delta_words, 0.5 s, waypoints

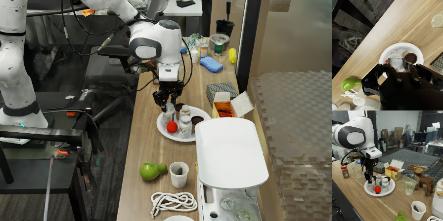R 11 885 1160, 0 100 0, 74 0 68, 40. Camera 973, 0 61 79, 100 0 0

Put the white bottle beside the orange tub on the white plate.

R right 12 down 8 away 1 ccw 1 close 15
